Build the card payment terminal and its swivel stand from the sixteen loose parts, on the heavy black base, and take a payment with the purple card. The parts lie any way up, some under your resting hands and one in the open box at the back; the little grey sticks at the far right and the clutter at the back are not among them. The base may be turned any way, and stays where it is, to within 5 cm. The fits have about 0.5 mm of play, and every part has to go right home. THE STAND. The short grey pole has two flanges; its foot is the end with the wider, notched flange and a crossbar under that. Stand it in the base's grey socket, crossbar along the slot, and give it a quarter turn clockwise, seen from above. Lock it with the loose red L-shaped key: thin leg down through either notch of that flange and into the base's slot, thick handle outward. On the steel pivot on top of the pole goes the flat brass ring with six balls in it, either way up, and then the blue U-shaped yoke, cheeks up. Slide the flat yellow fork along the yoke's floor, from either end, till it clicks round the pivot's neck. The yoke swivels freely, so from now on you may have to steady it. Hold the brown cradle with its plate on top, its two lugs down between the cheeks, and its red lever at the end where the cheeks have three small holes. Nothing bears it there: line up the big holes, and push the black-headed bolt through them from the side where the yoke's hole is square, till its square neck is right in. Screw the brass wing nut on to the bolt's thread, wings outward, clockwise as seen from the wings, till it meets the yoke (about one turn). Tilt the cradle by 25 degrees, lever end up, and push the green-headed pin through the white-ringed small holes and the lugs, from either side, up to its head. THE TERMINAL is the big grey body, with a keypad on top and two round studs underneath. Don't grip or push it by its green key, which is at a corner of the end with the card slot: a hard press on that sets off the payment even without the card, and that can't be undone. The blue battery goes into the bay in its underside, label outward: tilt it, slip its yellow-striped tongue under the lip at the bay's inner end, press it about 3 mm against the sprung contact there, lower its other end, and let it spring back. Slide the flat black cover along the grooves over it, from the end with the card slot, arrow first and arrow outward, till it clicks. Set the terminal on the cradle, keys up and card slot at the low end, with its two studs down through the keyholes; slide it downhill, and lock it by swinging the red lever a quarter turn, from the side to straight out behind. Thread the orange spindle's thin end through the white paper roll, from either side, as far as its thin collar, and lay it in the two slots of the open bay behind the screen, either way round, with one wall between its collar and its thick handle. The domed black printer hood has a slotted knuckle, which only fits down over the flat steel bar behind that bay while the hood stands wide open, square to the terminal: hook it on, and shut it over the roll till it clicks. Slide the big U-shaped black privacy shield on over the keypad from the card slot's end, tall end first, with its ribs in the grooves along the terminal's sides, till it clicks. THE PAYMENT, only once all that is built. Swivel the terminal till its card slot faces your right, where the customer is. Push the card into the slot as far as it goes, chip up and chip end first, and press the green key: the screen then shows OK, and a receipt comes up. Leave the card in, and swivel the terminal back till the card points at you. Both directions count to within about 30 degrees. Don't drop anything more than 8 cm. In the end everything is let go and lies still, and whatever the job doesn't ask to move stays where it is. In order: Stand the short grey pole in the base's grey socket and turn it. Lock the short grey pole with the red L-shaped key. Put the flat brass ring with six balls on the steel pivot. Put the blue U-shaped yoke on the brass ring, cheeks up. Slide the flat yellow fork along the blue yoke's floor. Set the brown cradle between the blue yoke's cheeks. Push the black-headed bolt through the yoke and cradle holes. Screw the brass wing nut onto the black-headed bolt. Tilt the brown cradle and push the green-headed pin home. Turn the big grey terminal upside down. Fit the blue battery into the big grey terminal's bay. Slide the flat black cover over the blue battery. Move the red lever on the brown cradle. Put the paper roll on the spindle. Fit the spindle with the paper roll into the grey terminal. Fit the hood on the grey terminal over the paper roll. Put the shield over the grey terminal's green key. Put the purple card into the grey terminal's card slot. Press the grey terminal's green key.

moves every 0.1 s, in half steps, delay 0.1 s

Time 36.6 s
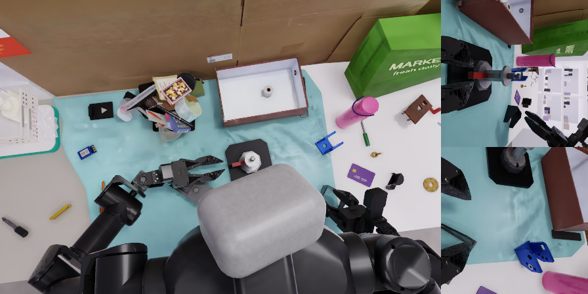C581 R584757257471579554596523517065e609646160 L502758277595525520521500402021e407697201

R639510500500524486500 L480480496e487486488
R639512500500524486500 L478480496e489486487
R636512504501524488500 L478478497
R638514504501526488500 L478478497
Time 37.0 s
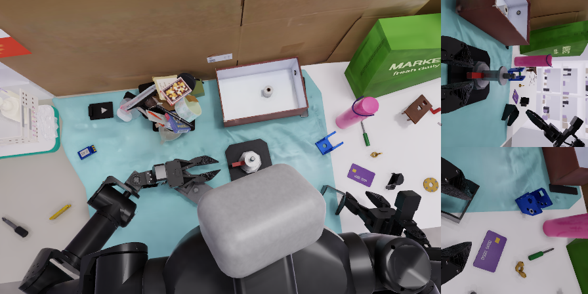C581 R610759257487581557599515501065e608646159 L498754277595525520521500402021e404694199

R637516502503526488500e511522507 L480480496
R636516504503526488500e513526512 L476476495
R637518502503528488500 L472472495
R636520504505528489500 L480482498
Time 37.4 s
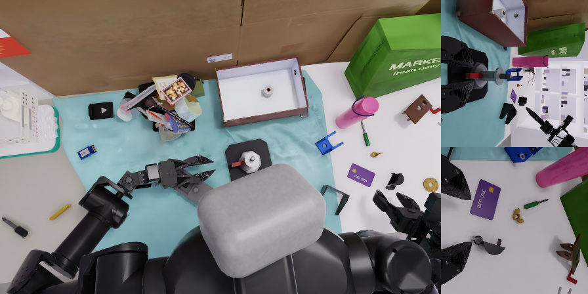C581 R637762258504581559598508483065e609652161 L494750276595525520521500402021e401690198

R634522503505528489500 L492494499
R633524503507528489500 L500498500
R630526505509528491500
R615528501507526493500
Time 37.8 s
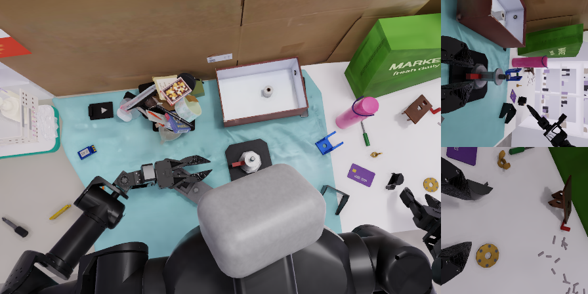C581 R663767258521577560594502465065e611661164 L492748276595525520520500402021e399688198

R600524503507522493500
R556512502505512494500
R520504500
hold
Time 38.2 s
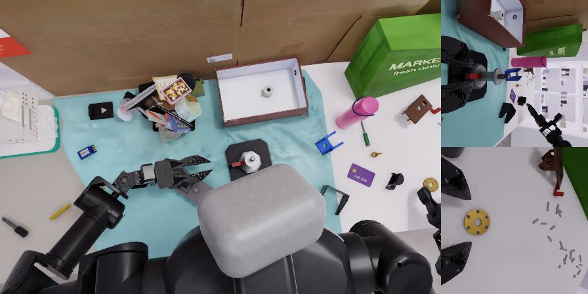C581 R678770259530574560589500454065e613669169 L492748276595525520520500402021e399688198

hold
hold
hold
hold
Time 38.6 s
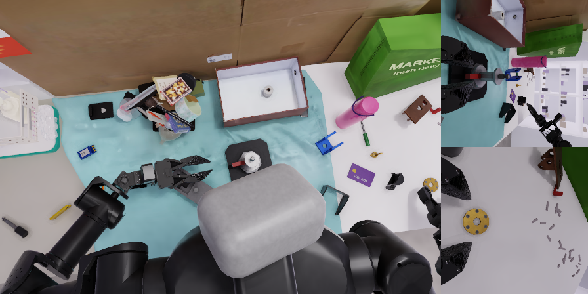C581 R678770259531574560589500454065e613670169 L492748276595525520520500402021e399688198

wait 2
R503512508
R508522517
R509524523
R511524523
R512526521
